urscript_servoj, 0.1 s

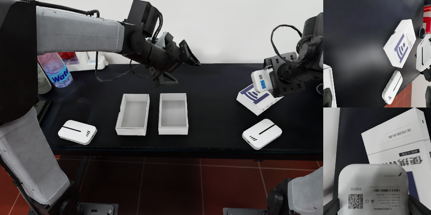R joints -15 85 51 -19 -12 64, 375 -293 100, 62 5 -78, -75 -25 -62, 63. L joints -24 101 70 -20 34 -43, 368 -38 135, 25 -73 -64, -1 -66 75, 89. Camera -94 -8 519, 65 6 -76, 4 -100 -4
servoj([-0.2608, 1.4899, 0.8941, -0.3283, -0.2110, 1.1145]) # right
rq_move(92) # right
servoj([-0.4216, 1.7571, 1.2163, -0.3404, 0.5976, -0.7476]) # left
rq_move(24) # left

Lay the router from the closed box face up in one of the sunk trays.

servoj([-0.3361, 1.4328, 0.7757, -0.0653, -0.4881, 1.0978]) # right
rq_move(108) # right
servoj([-0.4530, 1.8740, 1.2420, -0.0451, 0.7779, -0.9426]) # left
rq_move(22) # left
